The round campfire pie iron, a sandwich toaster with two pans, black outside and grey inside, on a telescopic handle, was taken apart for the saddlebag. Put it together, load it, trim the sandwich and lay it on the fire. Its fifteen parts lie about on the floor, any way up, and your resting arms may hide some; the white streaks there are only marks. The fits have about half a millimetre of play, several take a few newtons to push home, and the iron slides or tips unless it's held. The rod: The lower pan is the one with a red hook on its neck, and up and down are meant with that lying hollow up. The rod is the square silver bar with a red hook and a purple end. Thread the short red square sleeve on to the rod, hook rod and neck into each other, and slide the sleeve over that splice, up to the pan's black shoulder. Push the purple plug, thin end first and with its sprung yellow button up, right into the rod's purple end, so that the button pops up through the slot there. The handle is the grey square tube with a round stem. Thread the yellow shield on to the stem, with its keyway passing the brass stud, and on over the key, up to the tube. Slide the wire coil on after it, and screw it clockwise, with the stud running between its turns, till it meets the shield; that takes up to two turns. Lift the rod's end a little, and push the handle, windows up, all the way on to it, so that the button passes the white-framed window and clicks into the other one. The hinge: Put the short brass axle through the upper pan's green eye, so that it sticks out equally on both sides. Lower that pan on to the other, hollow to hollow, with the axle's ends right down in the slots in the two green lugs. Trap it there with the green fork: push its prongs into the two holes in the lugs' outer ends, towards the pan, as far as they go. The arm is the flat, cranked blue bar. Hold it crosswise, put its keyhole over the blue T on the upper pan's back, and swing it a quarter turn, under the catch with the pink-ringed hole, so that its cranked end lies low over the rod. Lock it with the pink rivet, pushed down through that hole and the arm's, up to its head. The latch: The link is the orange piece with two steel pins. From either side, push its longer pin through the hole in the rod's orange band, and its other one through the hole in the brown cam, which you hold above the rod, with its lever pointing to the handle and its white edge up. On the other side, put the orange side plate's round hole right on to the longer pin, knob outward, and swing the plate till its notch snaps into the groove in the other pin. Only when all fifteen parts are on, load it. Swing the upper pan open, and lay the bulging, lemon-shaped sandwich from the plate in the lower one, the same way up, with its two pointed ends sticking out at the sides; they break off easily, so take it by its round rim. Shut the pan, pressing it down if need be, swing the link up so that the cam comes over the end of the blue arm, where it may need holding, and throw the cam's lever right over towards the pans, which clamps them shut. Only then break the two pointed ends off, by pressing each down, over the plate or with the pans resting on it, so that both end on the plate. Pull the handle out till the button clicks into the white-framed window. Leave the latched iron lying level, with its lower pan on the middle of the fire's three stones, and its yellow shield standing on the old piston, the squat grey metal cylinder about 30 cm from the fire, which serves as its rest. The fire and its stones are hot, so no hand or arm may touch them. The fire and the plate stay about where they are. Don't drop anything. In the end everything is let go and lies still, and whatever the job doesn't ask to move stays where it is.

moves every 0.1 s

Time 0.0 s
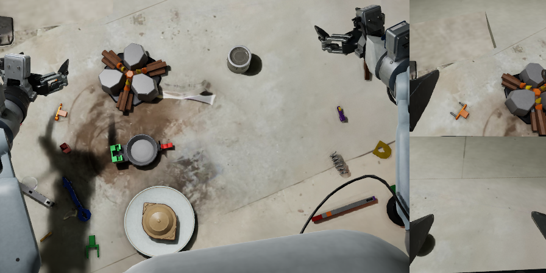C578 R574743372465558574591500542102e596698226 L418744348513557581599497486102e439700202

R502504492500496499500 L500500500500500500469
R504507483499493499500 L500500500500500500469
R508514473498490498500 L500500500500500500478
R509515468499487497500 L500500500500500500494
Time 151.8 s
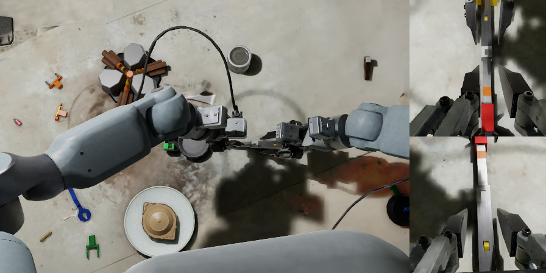C578 R540798308435576501502501600034e623660282 L529784309557582500499500400019e422680260

R502501500 L499492499
L499492500
L498492501
L499492501
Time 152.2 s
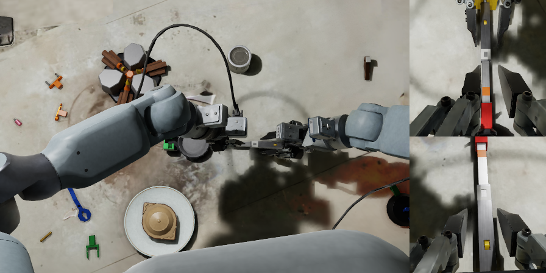C578 R540798308435576501502501600034e623660282 L529782309557582500500500400019e421679260

L499495500
L499497500
L498499500
L498500500
L498500500
L498500501
L498500501
L498500500
L498500500
L498500501
L498500501
L498500500
L498500500
L498500501
L499499499e499498501
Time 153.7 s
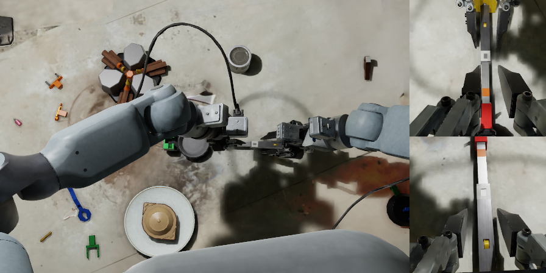C578 R540798308435576501502501600034e623660282 L529780308557582500500500400019e420678261

L502497495500502499500e498495505
L506495489499504497500e497491509
L508493483499504496500e496486513
L507493478499505496500e494481517
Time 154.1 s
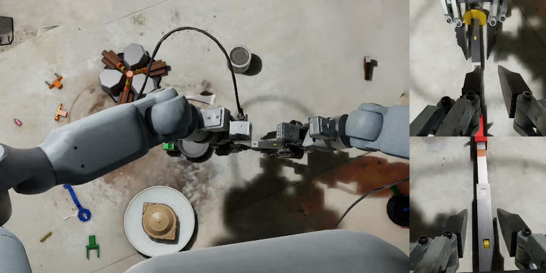C578 R540798308435576501502501600034e623660282 L533778304561579497496499400019e419674265

L504493471497506496500e494477520
L498494469496505497500e494473521
L489496468495503498500e492470521
L480499468494500499500e492466521
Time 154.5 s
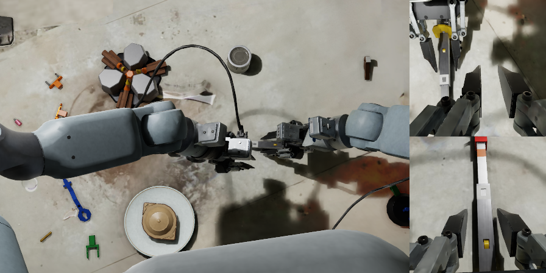C578 R540798308435576501502501600034e623660282 L533775291566574489492493401019e417663273

L469502472493497501500e492463521
L458504476493495503500e492461519
L449506484493492505500e492459517
L440507490494488507500e493459515
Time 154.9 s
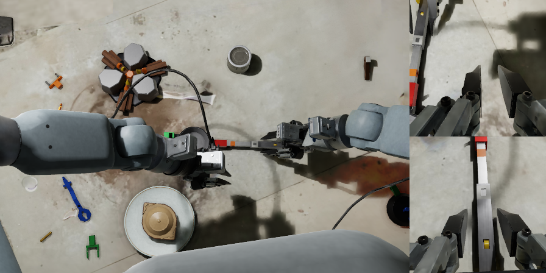C578 R540798308435576501502501600034e623660282 L517776283565575489504482402019e414648281

L433507498495485508500e493459512
L427506502496484509500e494460509
L423505509497483511500e494462507
L422503511498482511500e495465505
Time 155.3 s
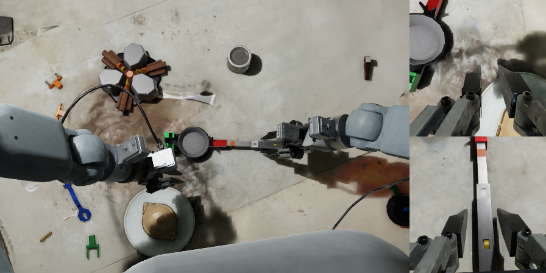C578 R540798308435576501502501600034e623660282 L488779285556583500532479408019e411632284

L426500513500482511500e496468503
L431498511501484511500e496473501
L443496509501487508500e497478500
L457496507501491506500e498484500
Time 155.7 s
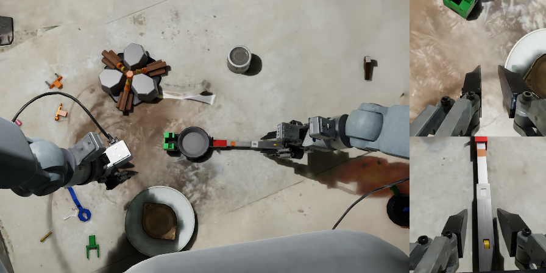C578 R540798308435576501502501600034e623660282 L464778288544589511552485416019e410622285

L473498504501495504500e498491499
L490498501e498496499
L498499499
hold
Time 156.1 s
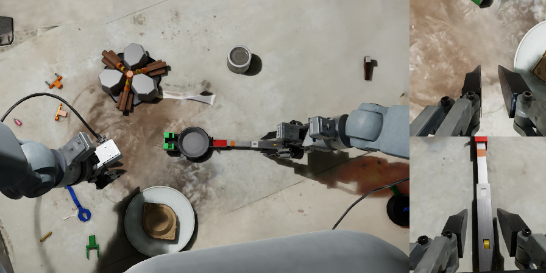C578 R540798308435576501502501600034e623660282 L457778289540591514556487418019e410621285

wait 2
L485507489498498503500e500503500
L447524459493494512500e503511501
L404537422489491523500e506521502
L379532401486491529500e508527502
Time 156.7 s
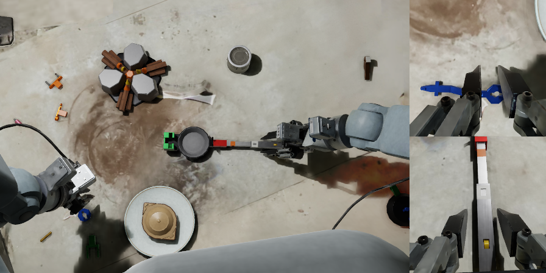C578 R540798308435576501502501600034e623660282 L430788268518598507567493426019e411625285

L385516405487494527500e508525502
L420503437492498519500e506517501
L468499473496500508500e504508501
L495500495
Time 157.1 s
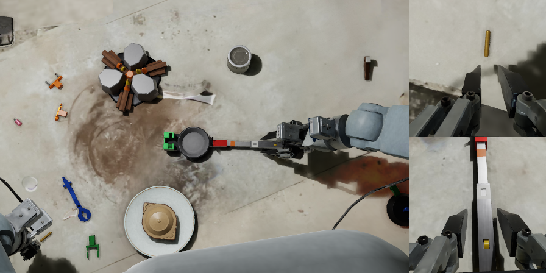C578 R540798308435576501502501600034e623660282 L405790246496600497571500430019e413631286

hold
hold
hold
R503490499500500500540
R507480497500500500540
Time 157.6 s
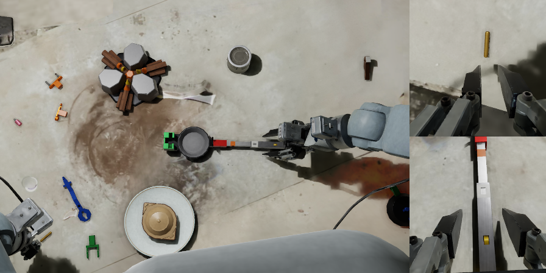C578 R542795308436576501502501600055e625658281 L405790246496600496571500429019e413631286

R511475493500502501540
R513475489499504501537
R520480484499507500526
R522483483499510500513
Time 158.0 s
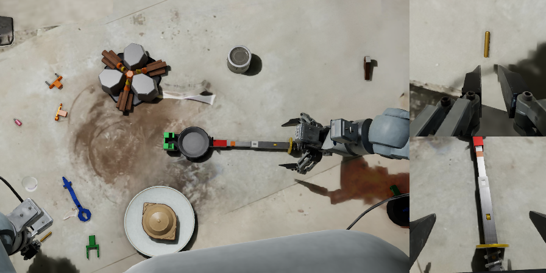C578 R551787305436577507511500599099e634649275 L405790246496600496571500429019e413631286

R523487478498510500500
R523488477499510501500
R524487479499511501500
R526488478499511500500
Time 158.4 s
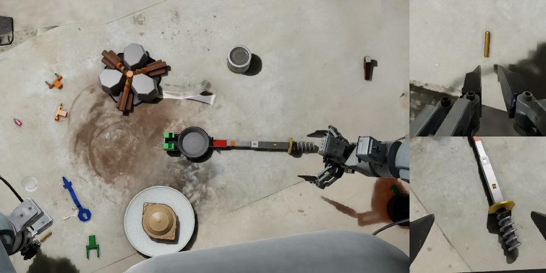C578 R563782299439577517527501596101e642642266 L405790246496600496571500429019e413631286

R513492486499507500500
R513491485499507501500
R520488485500510501500
R529489479499511499500
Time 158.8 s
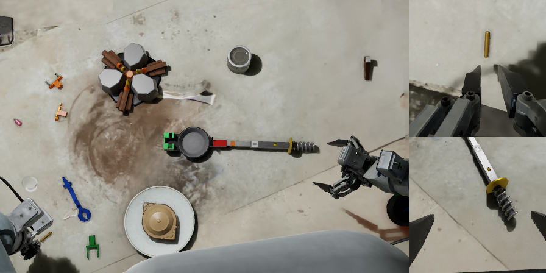C578 R573778294442578525540501592101e646635260 L405790246496600496571500429019e413631286

R514492484498506500500
R513491486499507501500
R521488485500510501500
R528489478498511500500
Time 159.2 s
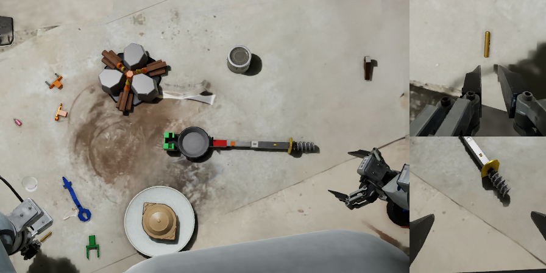C578 R582774288446578531551501586101e649629254 L405790246496600496571500429019e413631286

R515493486499507500500
R511493489500506500500
R513491489500507501500
R516493486499506500500
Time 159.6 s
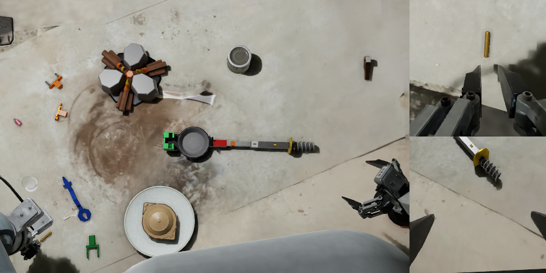C578 R590771284450578536559501580101e651624251 L405790246496600496571500429019e413631286

R511494489499505500500
R507495493499504501500
R506497494499503501500
R505497495500503500500
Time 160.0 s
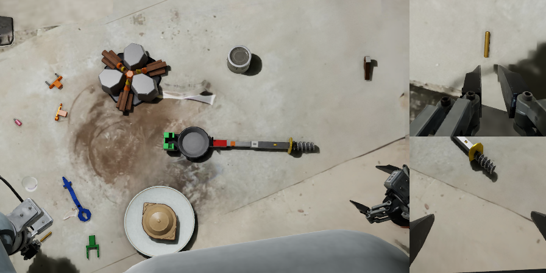C578 R594769282452579538564501577101e651622249 L405790246496600496571500429019e413631286

R505497494
R503497494499502501500
R504497495499503501500
R504497495
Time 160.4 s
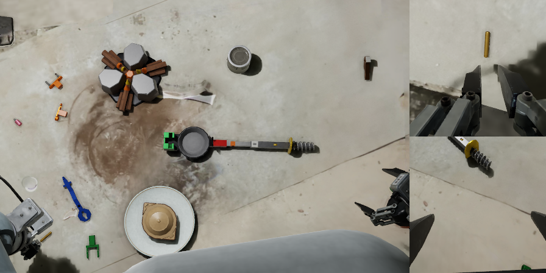C578 R596768281453579540566502575101e652620248 L405790246496600496571500429019e413631286

R502498496
R500499498
R498500498
R498500498
R499500499
R499499499
hold
R498500499
R498500499
R498500499
R498500499
R498500499
R498500499
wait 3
R499500500e500501500
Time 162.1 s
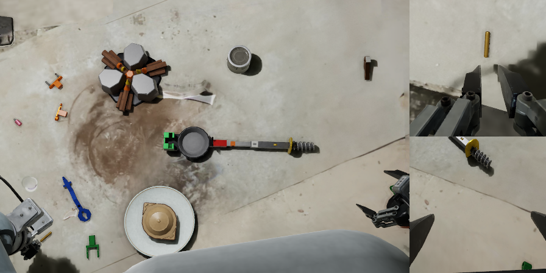C578 R597768280453579540567502575101e652620248 L405790246496600496571500429019e413631286

R497501501e500502501
R495503504e500505502
R493506507501499501500e499509502
R492508507e499512502
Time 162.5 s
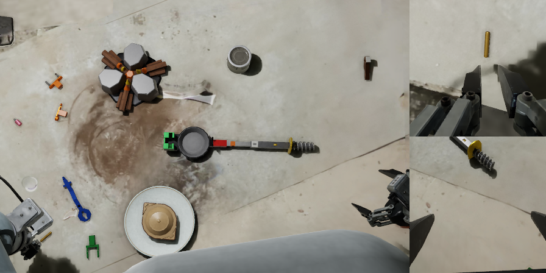C578 R594770281452578539566503575101e651623248 L405790246496600496571500429019e413631286

R491509507501499502500e499513501
R489510507501500503500e499516499
R489512508e498518497
R489513507500501503500e498519494
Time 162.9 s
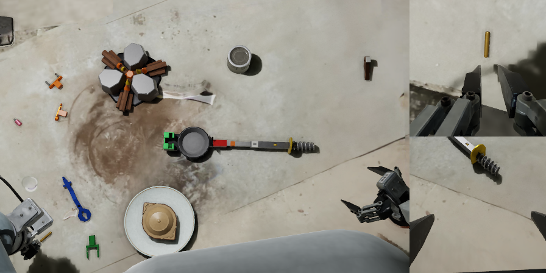C578 R589774283449576540566505575101e651629248 L405790246496600496571500429019e413631286

R489514506500502503500e498521491
R494515505501504503500e497521488
R496515503500505503500e497521484
R502515501500506502500e497519480
